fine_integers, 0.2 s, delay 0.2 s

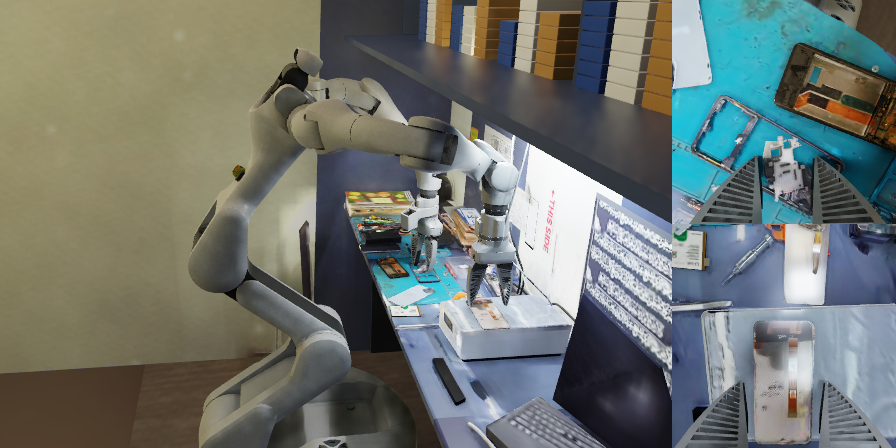R 447 -270 124, 1 0 -100, 100 -2 1, 80. L 401 199 21, -2 2 -100, -49 87 3, 54. Base. Camera -119 -1677 867, 12 93 -34, 99 -12 0
44690,-26967,12430,22454,21914,73,7973,40088,19855,2127,7951,-30275,-403,5404,0,0,0

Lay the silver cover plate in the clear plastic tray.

44701,-26965,12433,22452,21914,76,8100,40347,19963,2099,7965,-30288,-399,5370,-14,12,-2
